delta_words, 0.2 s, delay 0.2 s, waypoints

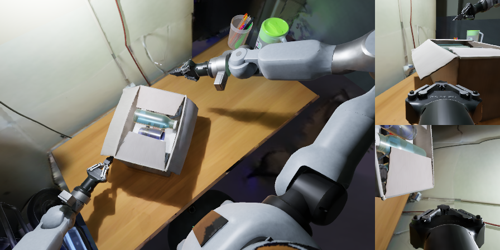R -68 649 505, -88 43 21, -41 -90 10, 0. L -320 828 210, 45 21 86, 89 0 -46, 0. Camera 963, 0 92 39, 100 0 0

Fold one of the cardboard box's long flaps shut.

R away 1 tipaway 0 L right 3 up 2 away 7 tipaway 0 open 1
